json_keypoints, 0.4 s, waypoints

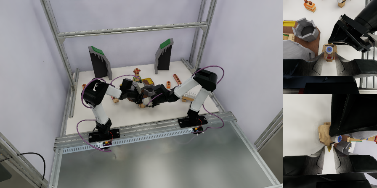R 213 -43 44, 47 62 -62, 72 14 68, 27. L 218 10 71, 20 -85 -49, -97 -23 -1, 37. Camera -687 178 999, 72 -13 -69, -18 -98 0
{"right": {"points": [156.8, -117.4, 118.5, 196.7, -46.1, 27.6, 230.3, -39.5, 59.6]}, "left": {"points": [193.7, 112.0, 129.5, 190.3, 3.6, 70.7, 245.7, 16.6, 71.1]}}

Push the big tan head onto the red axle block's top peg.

{"right": {"points": [167.5, -164.2, 152.9, 200.0, -87.0, 60.1, 252.1, -84.3, 107.2]}, "left": {"points": [189.1, 124.2, 177.3, 163.4, 16.1, 110.8, 258.3, 37.1, 111.0]}}
